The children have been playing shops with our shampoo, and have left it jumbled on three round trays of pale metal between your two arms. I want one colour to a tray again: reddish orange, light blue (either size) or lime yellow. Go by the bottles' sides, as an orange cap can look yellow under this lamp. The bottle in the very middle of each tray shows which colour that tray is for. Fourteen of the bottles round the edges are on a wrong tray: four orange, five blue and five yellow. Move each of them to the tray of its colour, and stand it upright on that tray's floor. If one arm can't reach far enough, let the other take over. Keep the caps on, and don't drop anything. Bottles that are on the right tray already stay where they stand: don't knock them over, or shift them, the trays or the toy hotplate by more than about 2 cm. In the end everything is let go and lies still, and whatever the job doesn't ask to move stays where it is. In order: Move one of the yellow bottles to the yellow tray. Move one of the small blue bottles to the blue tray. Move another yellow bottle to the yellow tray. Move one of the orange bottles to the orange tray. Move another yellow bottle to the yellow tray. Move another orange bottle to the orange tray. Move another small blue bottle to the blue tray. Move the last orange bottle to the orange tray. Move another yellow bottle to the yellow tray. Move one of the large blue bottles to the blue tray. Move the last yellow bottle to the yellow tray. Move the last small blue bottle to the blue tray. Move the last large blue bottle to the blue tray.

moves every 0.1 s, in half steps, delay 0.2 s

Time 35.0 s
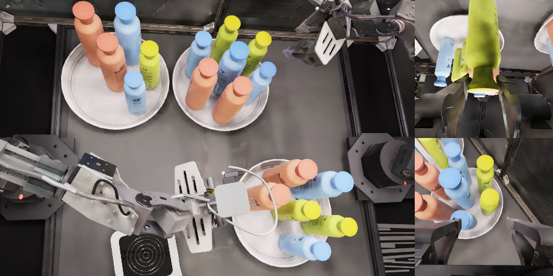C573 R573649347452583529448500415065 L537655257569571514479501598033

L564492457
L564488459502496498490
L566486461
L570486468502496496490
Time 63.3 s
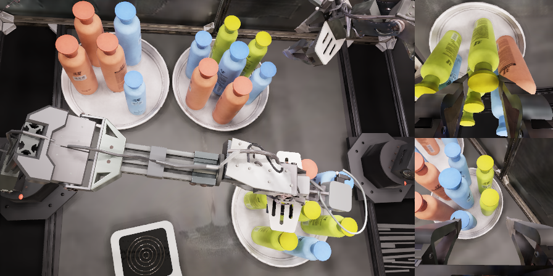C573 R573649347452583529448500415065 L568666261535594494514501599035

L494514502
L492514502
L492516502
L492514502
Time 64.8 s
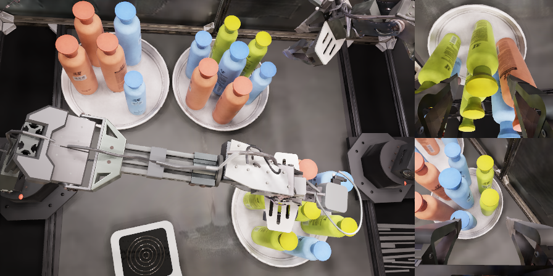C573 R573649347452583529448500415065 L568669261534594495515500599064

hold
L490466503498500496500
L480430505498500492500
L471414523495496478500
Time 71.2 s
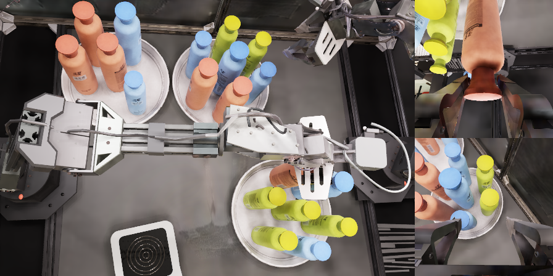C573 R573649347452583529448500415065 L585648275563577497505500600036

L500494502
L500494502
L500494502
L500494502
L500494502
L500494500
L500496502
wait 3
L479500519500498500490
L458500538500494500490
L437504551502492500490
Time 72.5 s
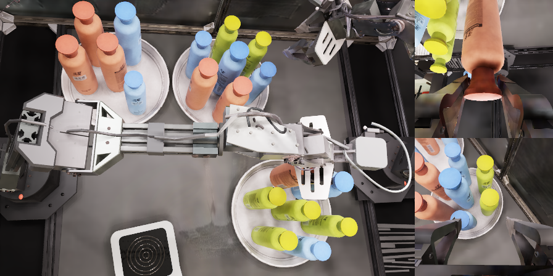C573 R573649347452583529448500415065 L585648275564577497505500600036

L431512559502490502490
L425516554502490504490
L423522548502490506490
L422524542502490506490
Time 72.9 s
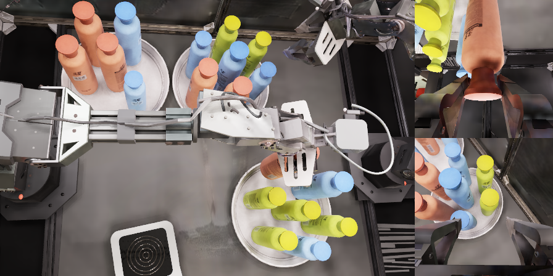C573 R573649347452583529448500415065 L575645282566575499500500600036

L422526538500492506490
L420528538500490506490
L420528538500490506490
L420528538500490506490
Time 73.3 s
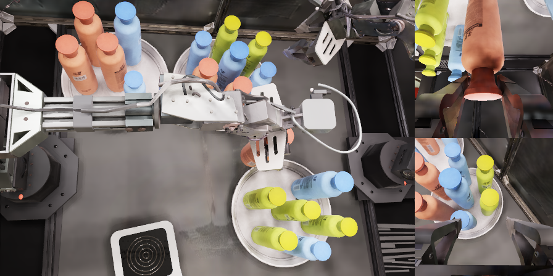C573 R573649347452583529448500415065 L562644289566575503495500600036

L420530538500490506490
L422534538500488508490
L422534538500488508490
L422536538500488508490
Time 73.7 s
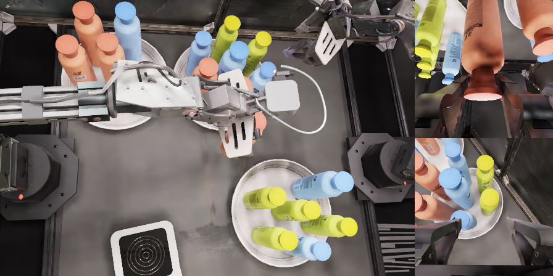C573 R573649347452583529448500415065 L548643295566574507489500599036

L424538538500486508490
L426538540499486510490
L426538544499484510490
L428540546497482510490
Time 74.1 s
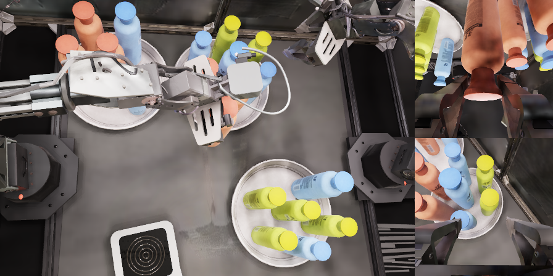C573 R573649347452583529448500415065 L534642301566574512482500598036

L427542550497480510490
L433544557497478512490
L437544561497478512490
L446542567497476512490
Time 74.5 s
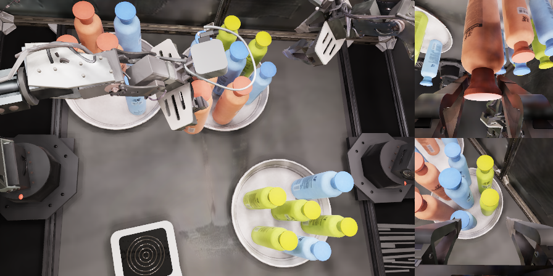C573 R573649347452583529448500415065 L522642309566573520471500596036

L452544574495476514490
L460544578495474514490
L464544580495474512490
L466542580495474512490
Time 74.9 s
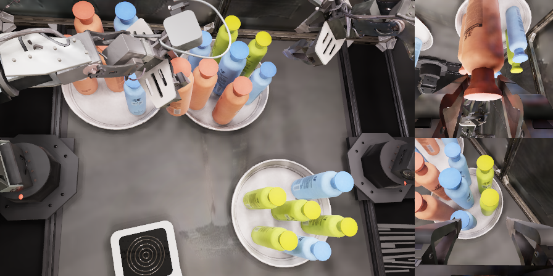C573 R573649347452583529448500415065 L513642320562573529457500590036

L466542582493476510490
L460540578493476510490
L456538576493476510490
L457544562495478510490
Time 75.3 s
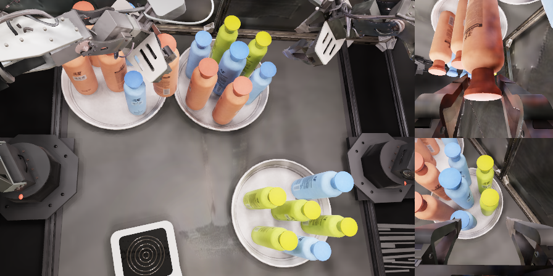C573 R573649347452583529448500415065 L506642331557573537445500584036

L460550548493482510490
L474570531493490510490
L487584515493494510490
L496586508493498510490
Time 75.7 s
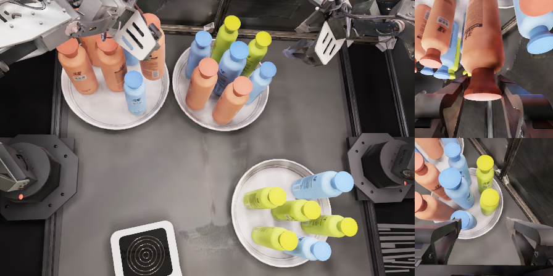C573 R573649347452583529448500415065 L497644343551573545434500575036

L500572502493500510490
L498568502492500510490
L498568504492500510490
L498568502492500510490
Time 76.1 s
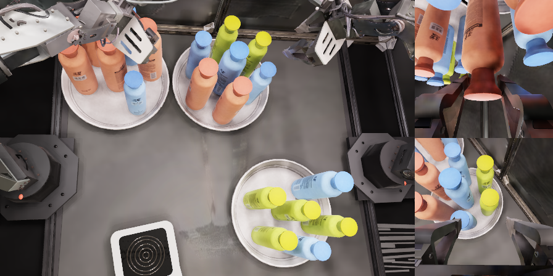C573 R573649347452583529448500415065 L496649344551573546433500574036

L498568502491500512490
L498566502491500512490
L500566504491500512490
L500570502491500512490
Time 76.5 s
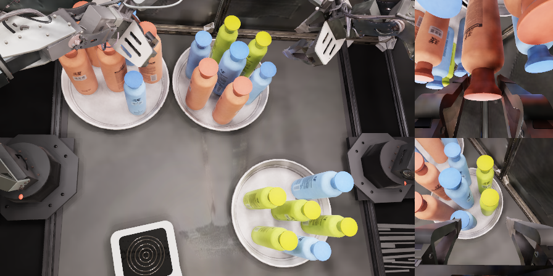C573 R573649347452583529448500415065 L496652344551572546432501574036

L498568502491500512490
L498562502491500512490
L498554502491500512490
L498554502489500511490
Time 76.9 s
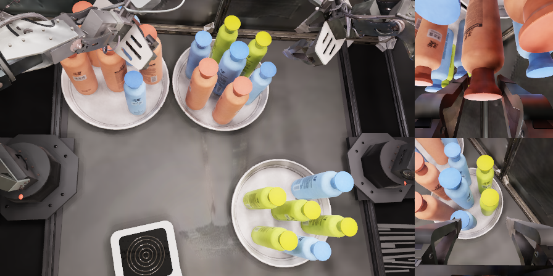C573 R573649347452583529448500415065 L496654344551572547433500574036

L498554502489500511490
L498554502489500511490
L498540500493500510490
L498522500498500506490
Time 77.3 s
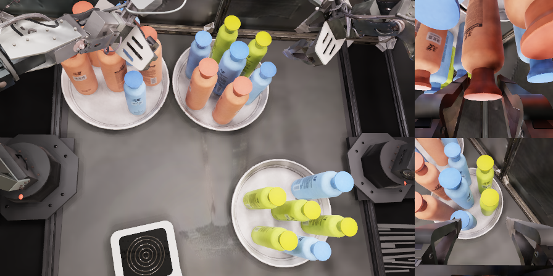C573 R573649347452583529448500415065 L497657344550574545432501574036

L498512500
L500504500
hold
hold
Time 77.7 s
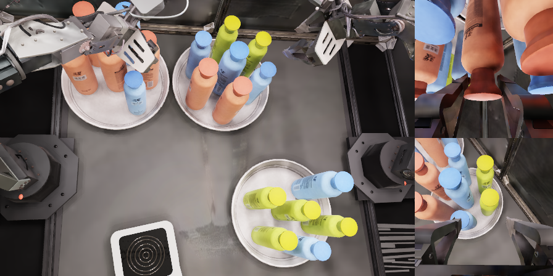C573 R573649347452583529448500415065 L496661344547576544432500574036

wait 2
L500504500
L500508500
L500506500500500500530
L500504500500500500530
L500502500500500500526
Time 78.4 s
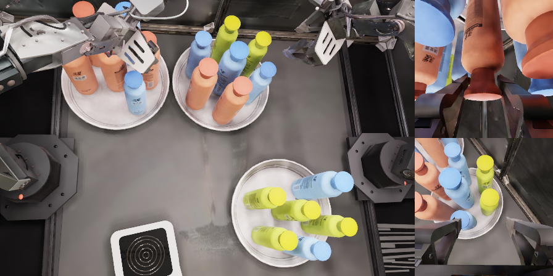C573 R573649347452583529448500415065 L496662344547576544432500574038

L498504498498500502507
L498504498
L498504498
L498504498
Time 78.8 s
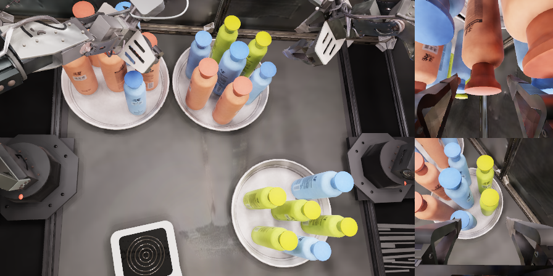C573 R573649347452583529448500415065 L496662345548576544432500574064

L500464498
L502426498
L525420489500508498500
L545432476502516498500
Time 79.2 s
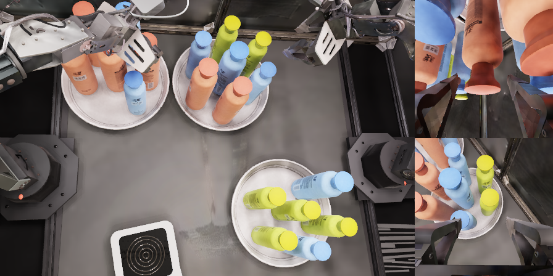C573 R573649347452583529448500415065 L496661344547577543432500573064

L566458465502520498500
L576474464502522498500
L580484462500524500500
L580484462500522500500
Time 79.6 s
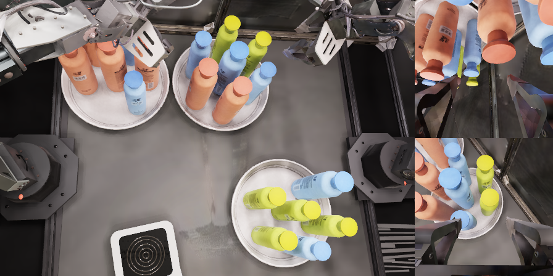C573 R573649347452583529448500415065 L503650341550577540438500578064

L576488462500522500500
L572486464502520500500
L547488476502514500500
L541492480502512498500
